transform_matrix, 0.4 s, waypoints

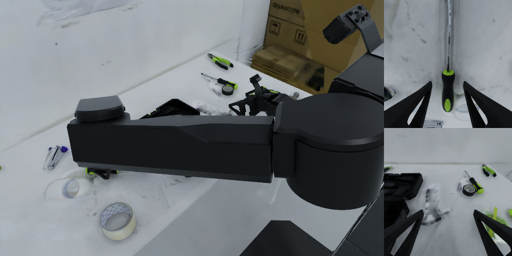R 439 -224 66, 93 1 -37, 1 -100 0, 99. L 542 298 20, 0 -1 -100, -73 69 -1, 61. Camera -56 514 708, 53 -52 -67, -70 -71 0
right matrix: 0.365 0.012 0.931 0.439 0.001 -1.000 0.012 -0.224 0.931 -0.003 -0.365 0.066; gripper: 0.099
left matrix: -0.686 -0.728 -0.001 0.542 -0.728 0.686 -0.009 0.298 0.007 -0.006 -1.000 0.020; gripper: 0.061

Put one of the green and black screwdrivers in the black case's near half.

right matrix: 0.365 0.012 0.931 0.438 0.001 -1.000 0.012 -0.226 0.931 -0.003 -0.365 0.065
left matrix: -0.691 -0.723 -0.005 0.539 -0.723 0.691 -0.005 0.297 0.007 0.000 -1.000 0.016; gripper: 0.059
